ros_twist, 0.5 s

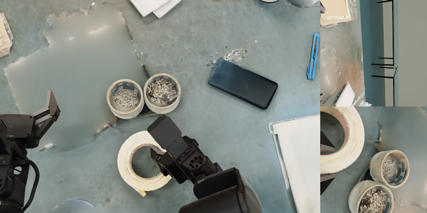R 329 -38 52, 48 32 -82, 56 -83 0, 35. L 468 221 189, 96 -15 -23, -16 -99 0, 107. Camera 195 -9 946, 24 -4 -97, -16 -99 0

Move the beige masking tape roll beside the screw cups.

right_twist: {linear: {x: -0.001, y: 0.005, z: -0.023}, angular: {x: 0.00, y: 0.00, z: -0.01}}
right_gripper: {position: 0.000}
left_twist: {linear: {x: 0.000, y: 0.000, z: 0.000}, angular: {x: 0.00, y: 0.00, z: 0.00}}
left_gripper: {position: 0.107}
